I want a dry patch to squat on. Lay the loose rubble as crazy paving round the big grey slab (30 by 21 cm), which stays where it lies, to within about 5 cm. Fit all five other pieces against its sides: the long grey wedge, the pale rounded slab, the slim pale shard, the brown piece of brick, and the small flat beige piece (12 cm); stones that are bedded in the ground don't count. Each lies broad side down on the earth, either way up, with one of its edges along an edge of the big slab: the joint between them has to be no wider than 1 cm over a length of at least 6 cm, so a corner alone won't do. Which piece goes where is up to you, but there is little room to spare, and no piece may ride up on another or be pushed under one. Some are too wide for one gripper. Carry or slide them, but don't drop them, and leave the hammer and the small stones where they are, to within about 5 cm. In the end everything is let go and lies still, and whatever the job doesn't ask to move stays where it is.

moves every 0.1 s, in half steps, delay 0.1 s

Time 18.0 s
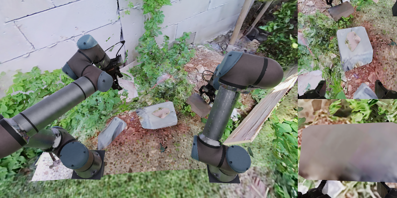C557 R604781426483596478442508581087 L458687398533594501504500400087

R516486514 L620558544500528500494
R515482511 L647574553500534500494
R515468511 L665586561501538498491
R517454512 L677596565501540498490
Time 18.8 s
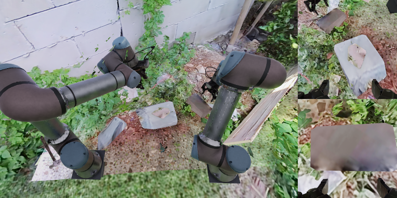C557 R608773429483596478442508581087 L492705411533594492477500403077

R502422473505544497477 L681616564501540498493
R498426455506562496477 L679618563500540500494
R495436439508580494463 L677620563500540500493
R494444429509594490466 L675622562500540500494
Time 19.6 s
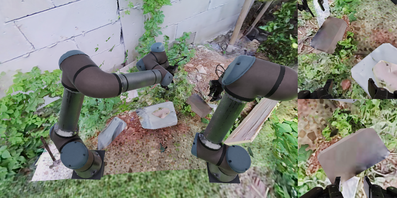C557 R608758419480598492489505599045 L532731426529594482448500414067

R493480413504612487463 L668634560501538498500
R493484413504612487471 L666636559500538500500
R493488418502608486480 L653628555500536500500
R495490420501602485489 L640620548500532500500
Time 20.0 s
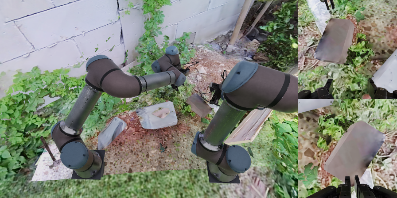C557 R607755407485599504541502591007 L555749435526594477434500425065

R495492431500588487500 L609596538498526499500
R497494440499576489500 L584576528498520499500
R498496455500558494500 L553550518498512499500
R498498468499544496500 L530530510500508500500
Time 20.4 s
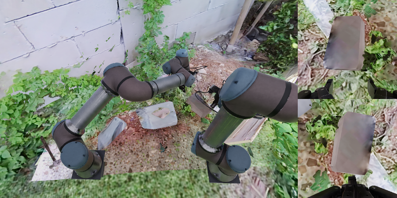C557 R606755398493599508572499569000 L570761440523594474425500433065

R498498480499528497500 L517518506
R499498489499516497500 L508510501
R500498494501508498500 L504506501
L502504501
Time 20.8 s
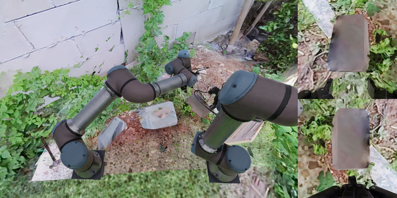C557 R606754395496600508581499558000 L573763441523594474424500435065

hold
hold
hold
hold
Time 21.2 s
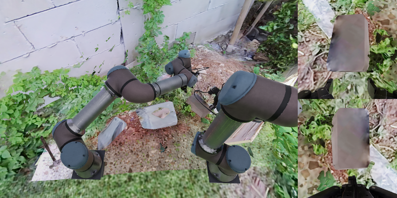C557 R606754395496600509582498557000 L573764441523594474424500435065

hold
R503520499 L501520498
R505540497497500501500 L501538496497498501500
R508578494497500503500 L504574493497498503500
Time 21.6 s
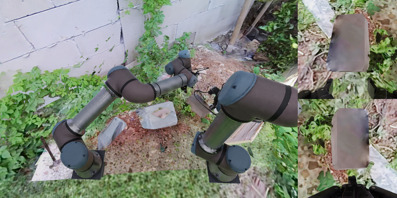C557 R606755395496599509582498557000 L573764441523594474424500435065

R509610492496498505500 L508604488496498505500
R509618492 L511610487
R507616492 L511610485
R501596496 L511588485
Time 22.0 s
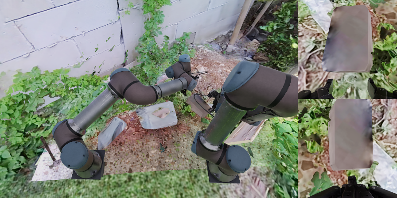C557 R607765394495600508582499557000 L573775440521594472424498435065

R498574499 L511568485
R494554504 L511546485
R491538508 L513530485
R491524508 L510518489
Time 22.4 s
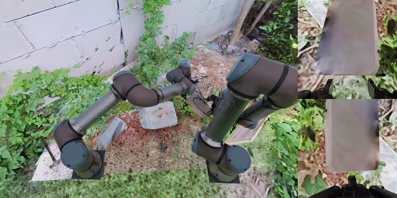C557 R607775394494600508582500558000 L575784438521594472424497435065

R493514508 L509510490
R494508506 L507504492
R496504507 L507500492
R496502505 L507498492
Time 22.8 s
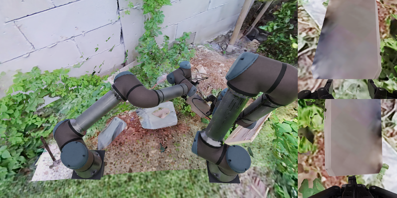C557 R607777395494600508582500558000 L576786437521594472424497435065

R496500505 L507496492
R496496505 L509490492
R496492505 L509484492
R498480506 L511470493
